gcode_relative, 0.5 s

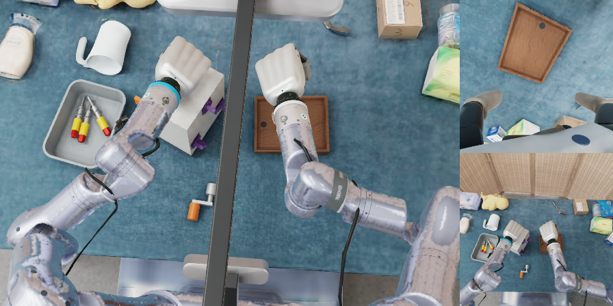R 463 -81 201, 14 -27 -95, 88 47 0, 84, tips 0 83 131, -9 156 140, -17 88 82, -34 80 76, -54 84 76. L 455 125 199, 6 14 -99, 90 -43 -1, 68, tips -8 87 135, 6 145 148, 12 80 78, 30 77 73, 48 81 67. Camera 2 -10 1221, 30 3 -95, 9 -100 0

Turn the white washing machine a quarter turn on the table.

T1 G91 G1 X0.0 Y0.0 Z0.0 A0.0 B0.0 C0.0 S90.9
T2 G91 G1 X-6.2 Y1.0 Z-1.2 A-0.5 B0.2 C20.7 S21.6
